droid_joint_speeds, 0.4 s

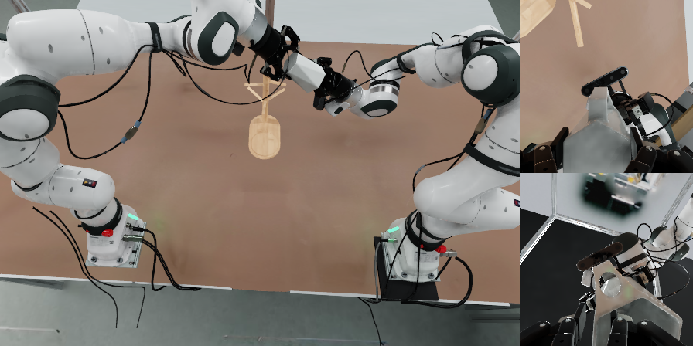R joints -10 24 29 -135 113 69 2, 408 -119 407, -7 77 63, -96 13 -26, 30. L joints -7 2 -49 -111 -25 148 -89, 382 -74 428, 15 -64 -75, 74 -44 52, 68. Camera -296 -1 1087, 44 2 -90, 5 -100 0

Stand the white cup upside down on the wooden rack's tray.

[-0.03, 0.06, -0.11, 0.00, -0.15, -0.05, -0.02, 0.66, 0.01, -0.05, 0.01, -0.02, -0.06, -0.03, 0.04, 0.69]
